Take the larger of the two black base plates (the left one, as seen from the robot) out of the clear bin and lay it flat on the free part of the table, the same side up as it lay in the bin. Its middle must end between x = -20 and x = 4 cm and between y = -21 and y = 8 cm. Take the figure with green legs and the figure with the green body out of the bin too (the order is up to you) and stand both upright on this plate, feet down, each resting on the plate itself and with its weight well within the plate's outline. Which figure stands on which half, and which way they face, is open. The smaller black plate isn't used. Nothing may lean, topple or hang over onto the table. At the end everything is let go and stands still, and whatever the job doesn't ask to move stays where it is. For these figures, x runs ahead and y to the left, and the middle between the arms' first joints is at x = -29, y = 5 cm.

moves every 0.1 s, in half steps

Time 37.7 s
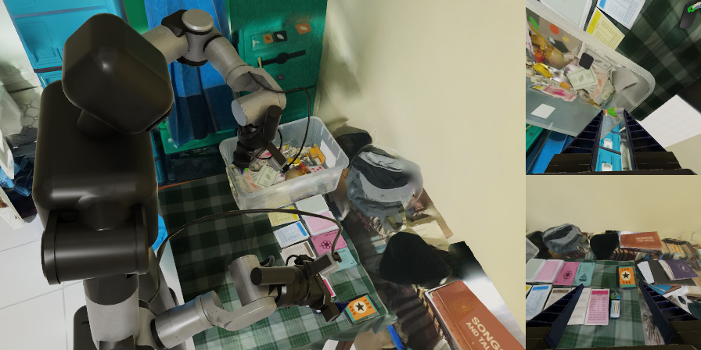C551 R546754367575556535541502409103e433721323 L485743450488599508440500420038e456659490

L490460424500522500500
L492474428501520499500
L494486449500514500500
L492500448499514499500
L491512441500516500500
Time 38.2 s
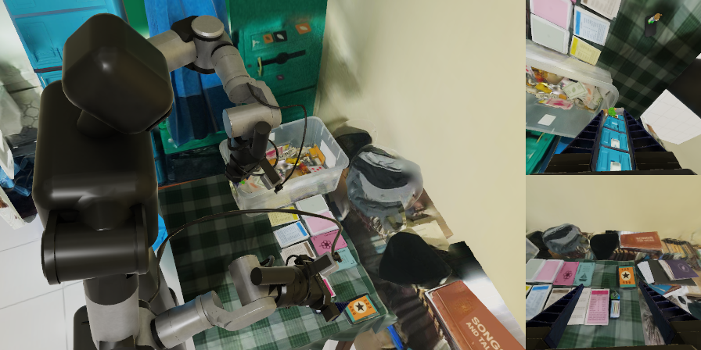C551 R546754367575556535541502409103e433721323 L483739433490599510429500430038e464658481

L491512449500516500500
L495522459500512500500
L494536452500514500500e525508454
L491538452500514500500e522508454
L495542462501514499500
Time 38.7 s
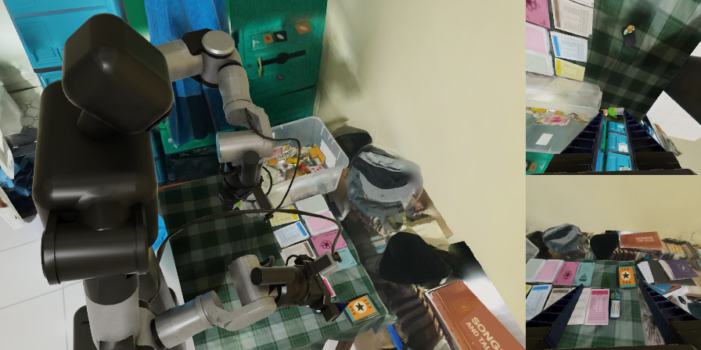C551 R546754367575556535541502409103e433721323 L481746421492599511420500440038e470662470

L495552459500514500500
L492556459501514501500
L494556463501512501500
L495560465501514501500
L495558468500512500500
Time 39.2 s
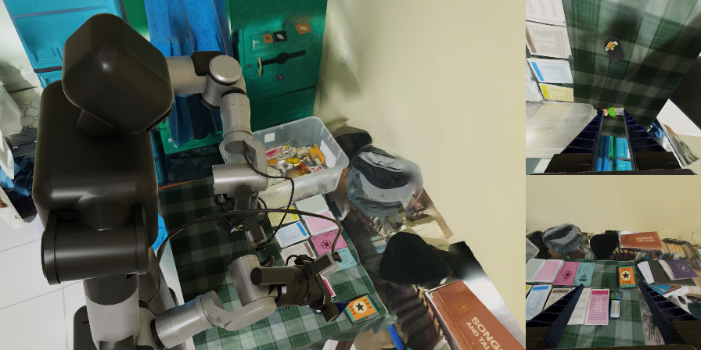C551 R546754367575556535541502409103e433721323 L480760410494599512413500451038e472670459

L492558468500512500500
L492562468501514501500
L495546476501510501500
L498546479500508500500e491538472
L498550476500510500500e488540469
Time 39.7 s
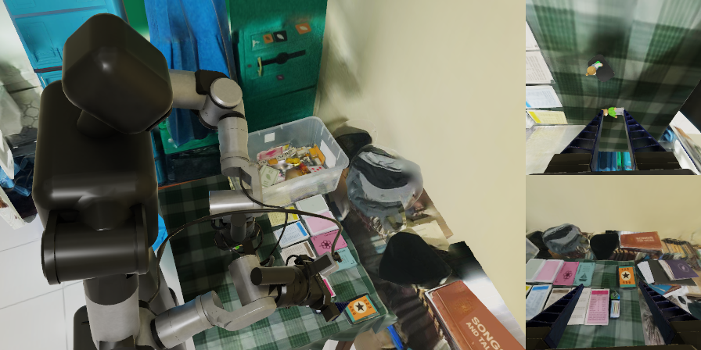C551 R546754367575556535541502409103e433721323 L479773402495599513408500461038e472679450

L493546476500508503500
L500534489
L501530499
L500518503501500499518
L500508503501500499518
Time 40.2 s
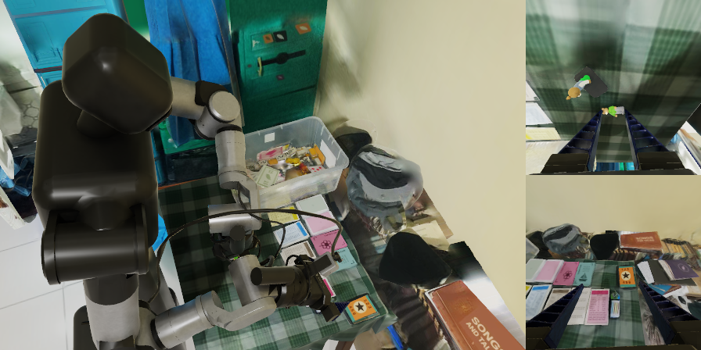C551 R546754367575556535541502409103e433721323 L478780400495599513407500463049e470684445

L500502500500500500512
hold
hold
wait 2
L500494503501484501500
L500486503506468503500
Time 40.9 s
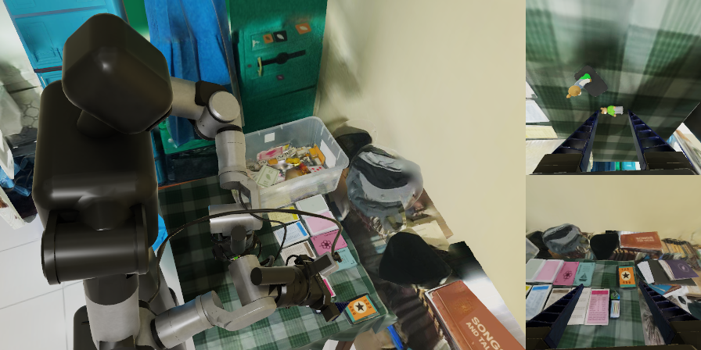C551 R546754367575556535541502409103e433721323 L478780400493599514410500456055e470684445

L501484501507460504494
L501488499506462506494
L501492499504462504491
L500494500504460504495
L499496499504460507500
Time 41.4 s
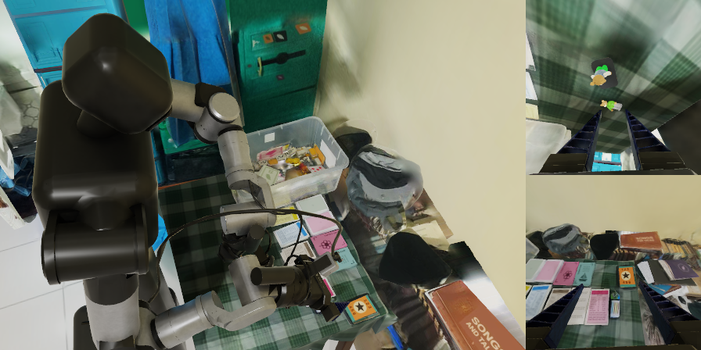C551 R546754367575556535541502409103e433721323 L477777400483598514431499428046e470685443

L499498499503462508500e493516499
L499500499503460506500e492516500
L497500500503460506500
L497500500503462508500
L499500501504460507500
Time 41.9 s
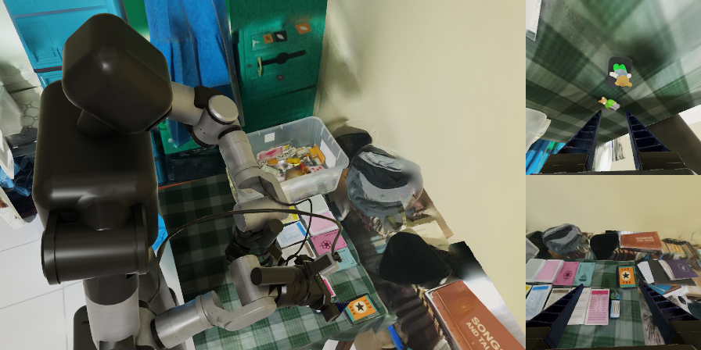C551 R546754367575556535541502409103e433721323 L477777399473596509460497408046e468687444

L499500499504460507500
L499498499503462508500
L499500501504460507500
L500500503504460507500
L499502501502460507494
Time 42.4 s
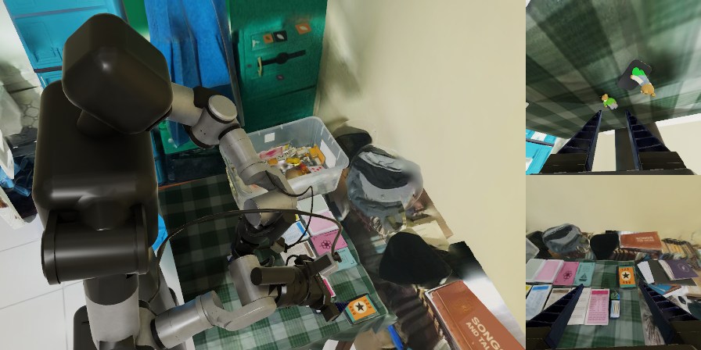C551 R546754367575556535541502409103e433721323 L476777399465594502491499400046e467689445

L500502500502460507494
L499504499502462507488
L497506497499462507490
L497508500499460507494
L499508499499460507500
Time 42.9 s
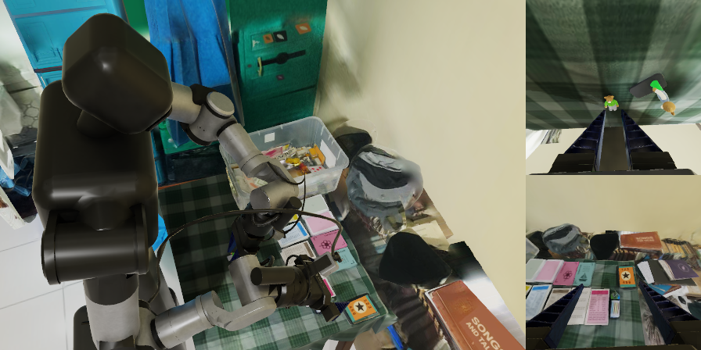C551 R546754367575556535541502409103e433721323 L475779399461591488531500405031e465692451

L499504496499478504500
L499500499499494501500
hold
hold
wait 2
L506502503500494500500
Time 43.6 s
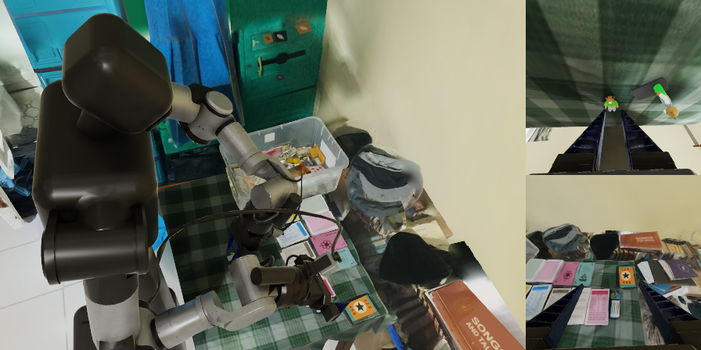C551 R546754367575556535541502409103e433721323 L475779398461591484537500407031e464693453

L509506506500490500500
L506508508500492500500
L503508506
L503506503500498500494
L501502501500498500494
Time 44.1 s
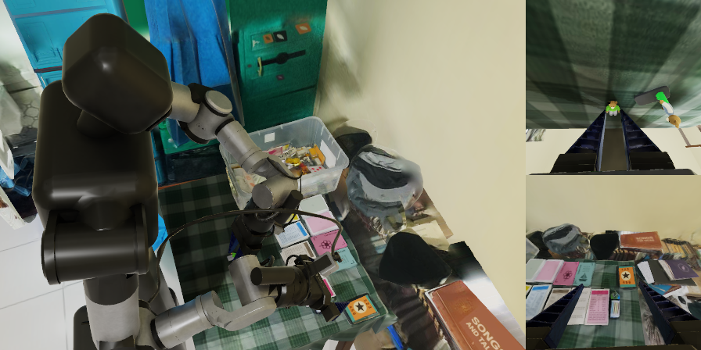C551 R546754367575556535541502409103e433721323 L476781400461591483541500409029e463693454

L500500500500500500488
L500500500500500500488
L501500499500500500488
L501500499500500500491
L500500500500500500492
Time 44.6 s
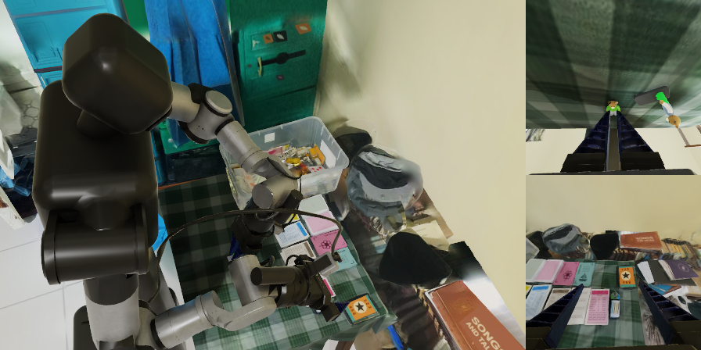C551 R546754367575556535541502409103e433721323 L476781399461591482541500409014e463693454

L500500500501500499492
L500500500501500499495
L501502501500502500504
L501488504504510487500
L503472503511518474500
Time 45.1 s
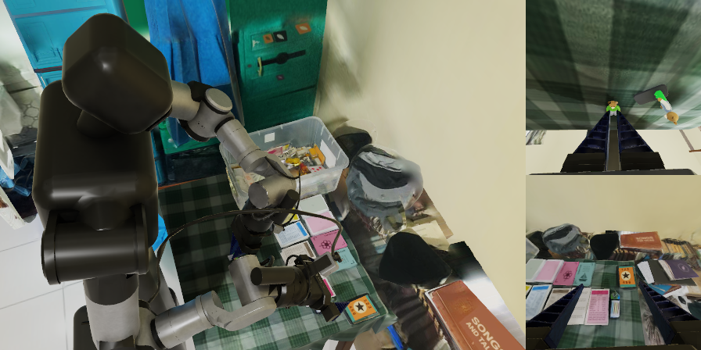C551 R546754367575556535541502409103e433721323 L477779400467593486539500408014e463692456

L503470497508524469500
L506478497504524467500
L507486501501522467500
L507488498501522467500
L508492500500520466500
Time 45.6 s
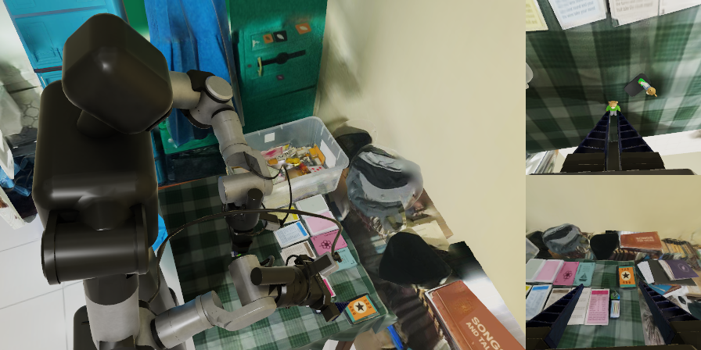C551 R546754367575556535541502409103e433721323 L479775400491599493522495403015e464688463

L508494500498522467500
L507498501498522467500
L507498498498520467500
L504498499497520469500
L507498498497520469500
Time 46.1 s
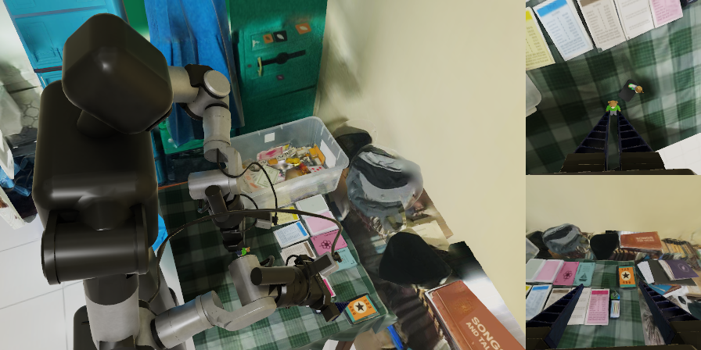C551 R546754367575556535541502409103e433721323 L484773400524596489500489401015e461688469

L506498500498520467500
L506498500498520467500
L503500500498520470500e471522522
L506500500500520469500e468524522
L504500501500520469500
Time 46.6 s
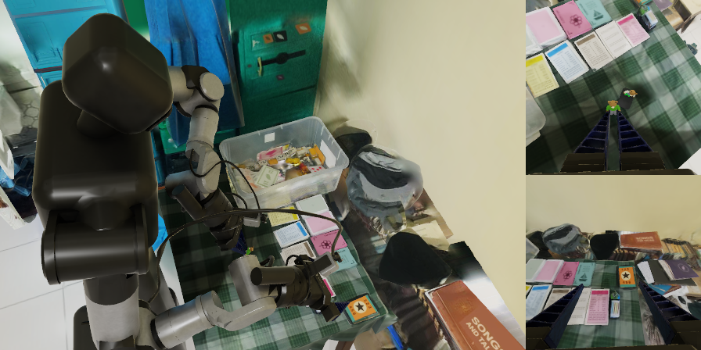C551 R546754367575556535541502409103e433721323 L488772399550585481479491403015e455692475

L504500501500520469500
L504500501497520469500
L503502500497520469500
L503506503497518469500e447526529
L503508503495518470500e437530531
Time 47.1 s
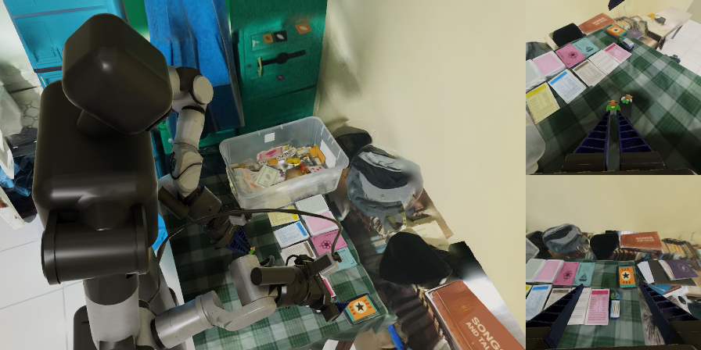C551 R546754367575556535541502409103e433721323 L490771398569565467459496409015e445696481

L502512507494518472500
L503510506491518472500
L499516507490518473500
L496520507488520475500e432522518
L494520509496512487500e445520511
